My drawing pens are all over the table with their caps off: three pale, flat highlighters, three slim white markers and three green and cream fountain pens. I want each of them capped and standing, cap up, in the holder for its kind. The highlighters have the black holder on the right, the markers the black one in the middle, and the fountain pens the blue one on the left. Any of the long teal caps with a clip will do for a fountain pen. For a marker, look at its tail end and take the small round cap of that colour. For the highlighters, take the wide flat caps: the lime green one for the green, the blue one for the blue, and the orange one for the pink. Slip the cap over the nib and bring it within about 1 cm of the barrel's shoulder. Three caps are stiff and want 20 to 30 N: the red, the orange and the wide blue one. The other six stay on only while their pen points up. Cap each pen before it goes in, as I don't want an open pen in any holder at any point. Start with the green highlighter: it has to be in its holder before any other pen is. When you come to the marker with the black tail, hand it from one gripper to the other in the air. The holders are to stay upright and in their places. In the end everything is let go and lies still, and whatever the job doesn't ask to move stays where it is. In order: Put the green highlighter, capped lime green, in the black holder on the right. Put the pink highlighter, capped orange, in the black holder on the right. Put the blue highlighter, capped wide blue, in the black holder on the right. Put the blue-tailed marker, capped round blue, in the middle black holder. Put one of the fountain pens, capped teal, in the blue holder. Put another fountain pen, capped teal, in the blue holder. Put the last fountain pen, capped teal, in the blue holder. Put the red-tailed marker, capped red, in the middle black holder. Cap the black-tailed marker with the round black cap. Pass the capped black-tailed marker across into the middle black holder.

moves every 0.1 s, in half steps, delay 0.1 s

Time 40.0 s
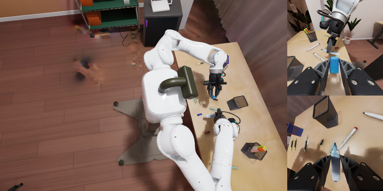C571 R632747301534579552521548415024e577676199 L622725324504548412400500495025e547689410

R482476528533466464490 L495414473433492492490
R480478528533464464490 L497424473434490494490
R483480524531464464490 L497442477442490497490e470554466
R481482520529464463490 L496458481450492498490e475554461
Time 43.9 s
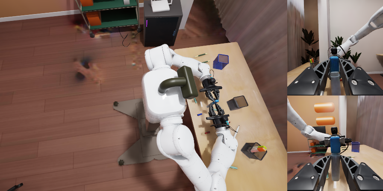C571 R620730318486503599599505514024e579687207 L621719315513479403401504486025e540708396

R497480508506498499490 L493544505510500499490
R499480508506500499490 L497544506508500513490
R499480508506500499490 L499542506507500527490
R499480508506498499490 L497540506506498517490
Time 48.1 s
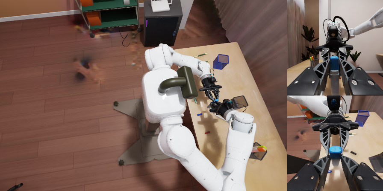C571 R620729317488575565599504514024e588670207 L620718315514484402401500486025e538707399

R501496506 L500500498500500500515
R501496506 L500500498500500500515
R501496506 L500500502500500500513
R498506498 L501498508
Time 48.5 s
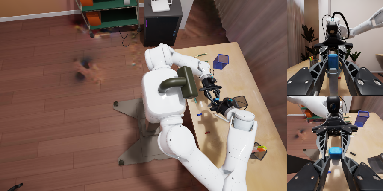C571 R620728318488575565599503515024e589670208 L620719315514484402401500486037e538706399

R517504478498508500490 L501500524
R533500458496514501490 L501502538
R557496432496522501490 L500514532517508496506
R566490422498526500490 L500524516533516494506
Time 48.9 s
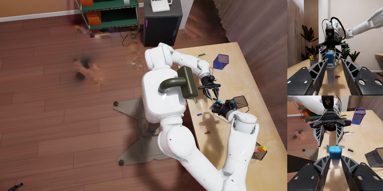C571 R624728313491576565600504508024e587669206 L619720319512486402401500488040e538705400

R576490409498532500490 L504524500543522491500
R580488405498534500490 L501528492550526490500
R587488398498536500490 L500530482552528488500
R590488394500536500490 L501532478554530487500
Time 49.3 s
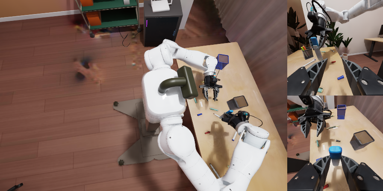C571 R639726295505576564599504487024e581667199 L617728319495519402400505507044e546700402

R592490389502538498490e470502478 L497536471557532483500e569458494
R594490389502538498490e476506483 L498536468557532477500e572456491
R590494390502538498490 L496538467556534473500
R590494392504536497490 L496538465552534470500
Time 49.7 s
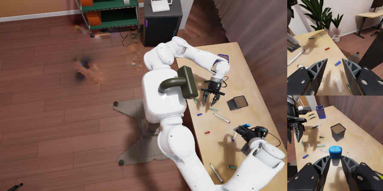C571 R658723274523575562592503461024e576666195 L616738314479559422406509532044e559693400

R587496396504534497490 L494538469549538466500
R585496400504534497490 L492538469547542463500
R578496411503530494490 L492536471543546463500e563456461
R573498418503528494490 L489536472541548463500e561452459
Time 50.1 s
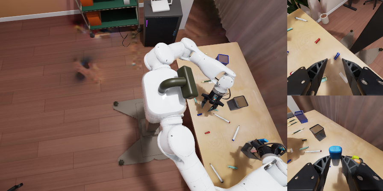C571 R676722253540572556580502441024e576666195 L614748308480587455422513561044e571688393

R558500435503522494490 L494534483539552462500
R547500447500518496490 L490530483536556466500
R524502473500510498490 L492522487536554472500
R509500491e501512504 L491516489535552476500e550446438
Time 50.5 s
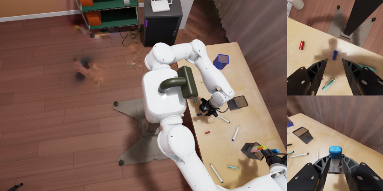C571 R687722241550570550571500430024e577667197 L612756305493599488453508588044e581681384

Re500510502 L497506494520530486500e535454462
R498504502 L506498501507510495500
L506496501
L504496499
